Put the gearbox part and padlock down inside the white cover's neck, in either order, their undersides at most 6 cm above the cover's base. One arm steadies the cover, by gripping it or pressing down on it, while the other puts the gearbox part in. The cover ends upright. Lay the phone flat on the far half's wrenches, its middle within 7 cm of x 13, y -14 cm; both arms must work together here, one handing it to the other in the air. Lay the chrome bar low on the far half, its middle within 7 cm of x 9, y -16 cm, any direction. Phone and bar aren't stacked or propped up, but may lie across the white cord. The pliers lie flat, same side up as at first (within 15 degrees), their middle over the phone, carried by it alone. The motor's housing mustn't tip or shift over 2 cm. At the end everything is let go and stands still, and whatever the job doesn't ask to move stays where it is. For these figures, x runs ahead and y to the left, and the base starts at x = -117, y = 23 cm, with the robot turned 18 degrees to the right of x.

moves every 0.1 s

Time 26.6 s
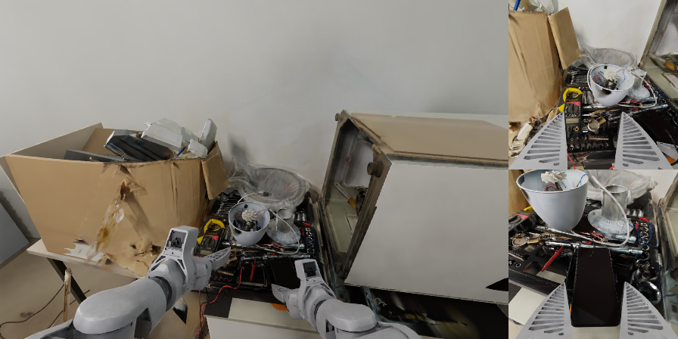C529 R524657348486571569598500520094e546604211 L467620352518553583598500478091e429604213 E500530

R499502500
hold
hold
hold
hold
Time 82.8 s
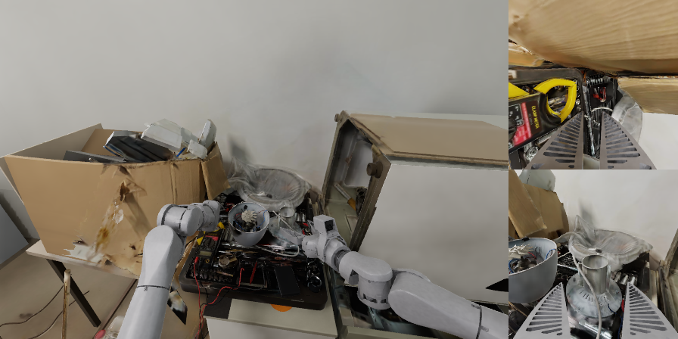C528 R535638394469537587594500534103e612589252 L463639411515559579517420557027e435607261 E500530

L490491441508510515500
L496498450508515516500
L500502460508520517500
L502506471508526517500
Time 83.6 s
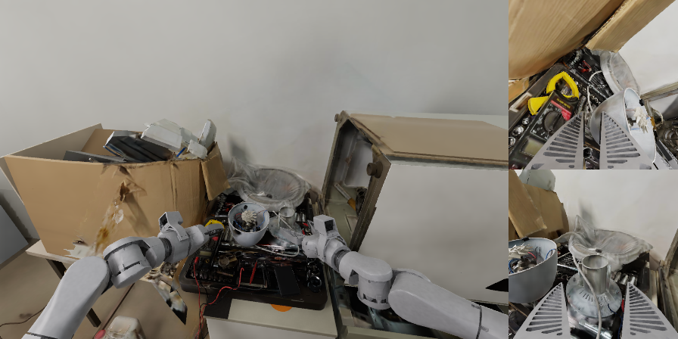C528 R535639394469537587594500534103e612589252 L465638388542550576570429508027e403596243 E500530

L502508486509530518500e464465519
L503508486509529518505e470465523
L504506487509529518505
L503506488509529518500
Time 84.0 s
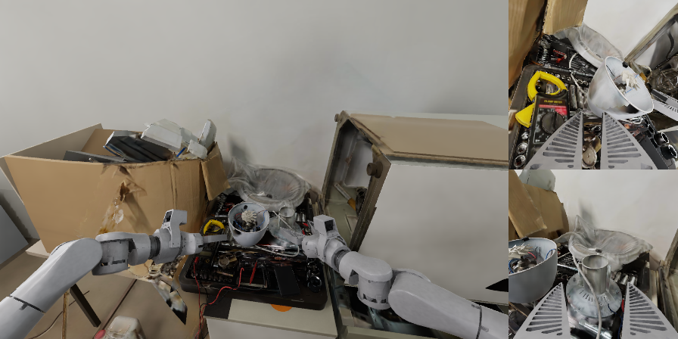C528 R535639394469537587594500534103e612589252 L469642380561554558579452462031e390581253 E500530

L501504491510529518500
L501501493511529517500
L501498495511529516500
L502497496511529516500
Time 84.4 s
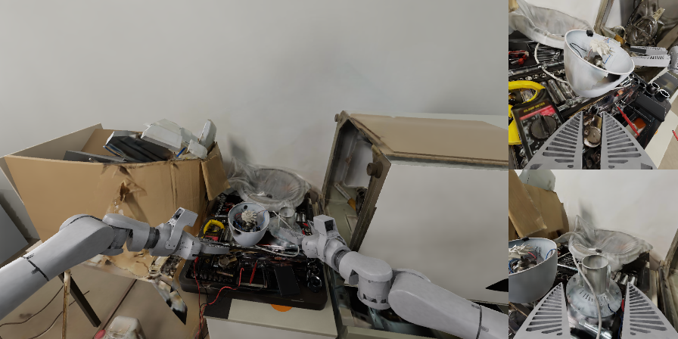C528 R535639394469537587594500534103e612589252 L472646374568563538563476427031e385567266 E500530

L503496497512529516500
L505495497512529516505
L507496496512529516505
L505493501508517509500
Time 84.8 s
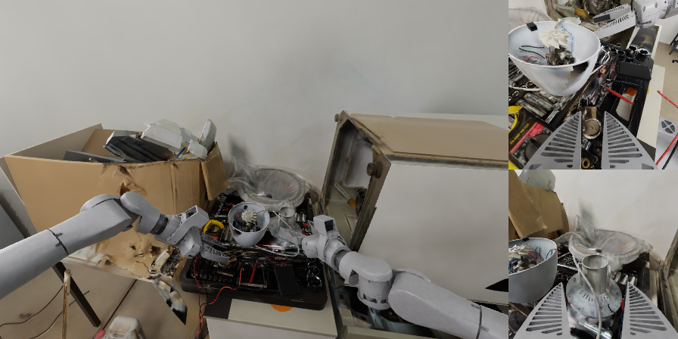C528 R535639394469537587594500534103e612589252 L473648370564574521533498406034e386561276 E500530

L503491505503506502500
L501498502
hold
L502500500
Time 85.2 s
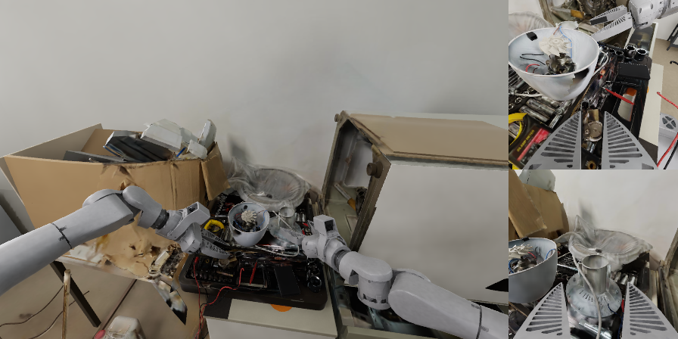C528 R535639394469537587594500534103e612589252 L473646371564574520531499405035e387560278 E500530

L502500499
L502500499
L502501499
L502501499
L502500499
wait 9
R498502505 L503505501
R497504510 L506510502
R495503514 L507512503
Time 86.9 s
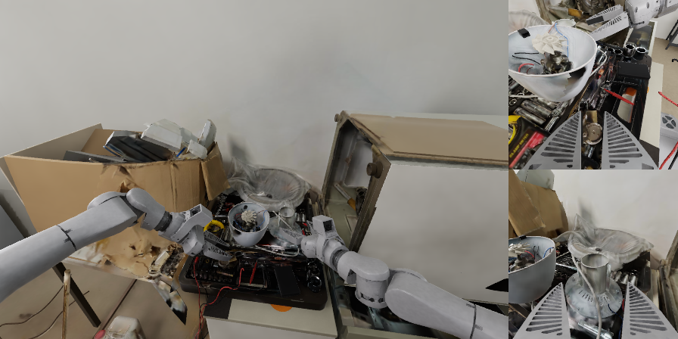C528 R535640396469538587594500533103e610590253 L475649371564574520530499405035e388561279 E500530

R494503515 L508512504
R495502513 L506510504
R495501513 L504507503
R495502513 L502505503
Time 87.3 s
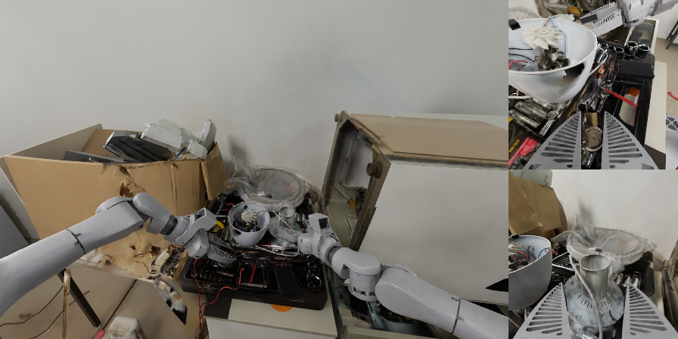C528 R533642400469538587594500533103e607592256 L478652372564574520530499405035e390564280 E500530

R495502512 L502505502
R495501511 L502505502
R496501510 L501505502
R496501510 L501505502
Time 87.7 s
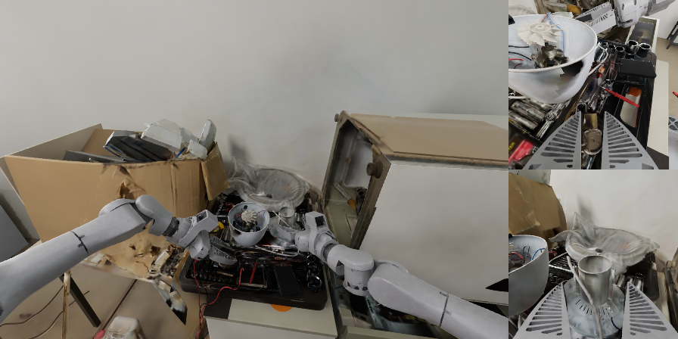C528 R532643404469537587594500533103e604594259 L479654372564574520530499405035e391565281 E500530

R497501508 L500504502
R497500507 L500503502
R497500507 L499502502
R497500507 L500502502
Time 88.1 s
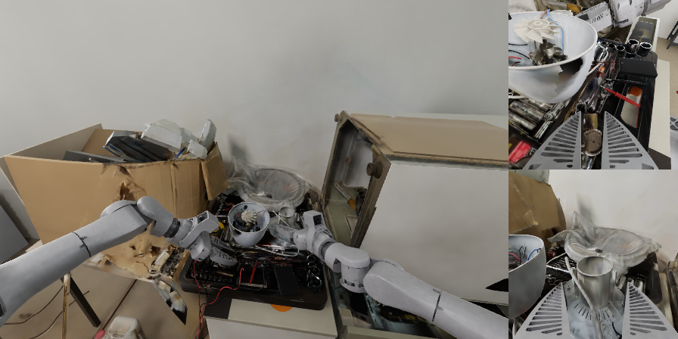C528 R531644407469537587594500533103e602595260 L479655372564574520530499405035e391565281 E500530

R497500506 L499502502
R497500505 L499502502
R497500505 L499502502
R498500505 L499502502
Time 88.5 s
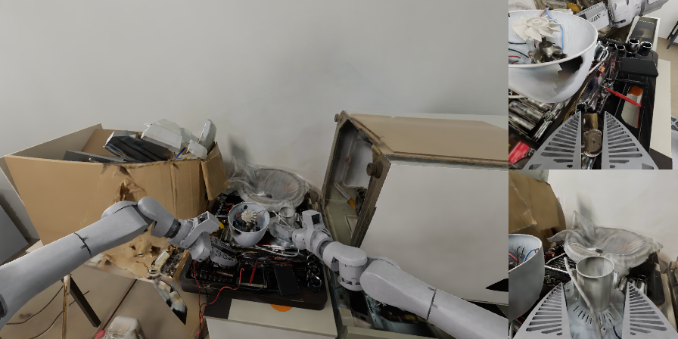C528 R530645408469537587594500533103e601595261 L479656372564574520530499405035e391566281 E500530

R498500505 L499501502
R498500504 L499501502
R498499504 L499501502
R498499504 L499501502
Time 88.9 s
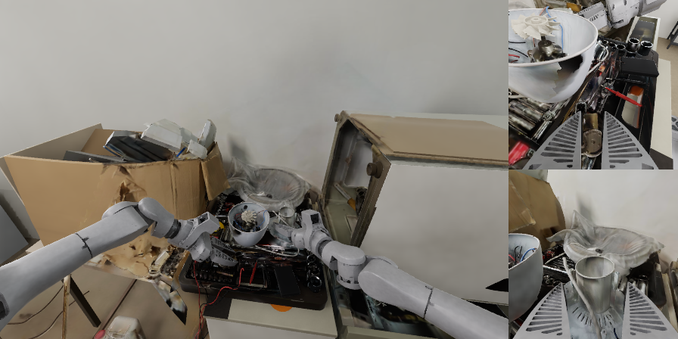C528 R530646409469537587594500533103e600596262 L479657372564574519530499405035e392566281 E500530

R498499504 L499501501
R498499504 L499501501
R498499504 L499501501
R498499504 L500502500
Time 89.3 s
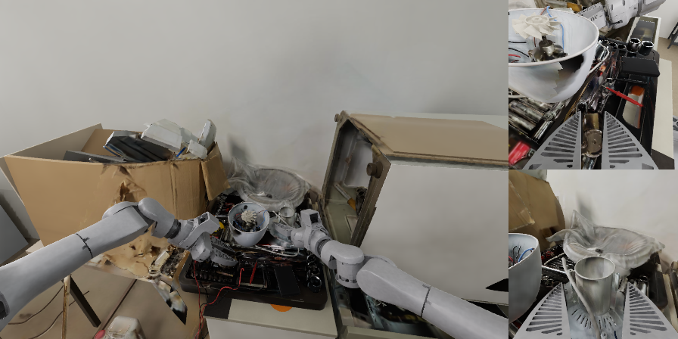C528 R530646410469538587594500533103e599596263 L479657373564574520530499405035e392566281 E500530

R498499504
R498499504 L500502500
R498499504
R498499504 L499502500
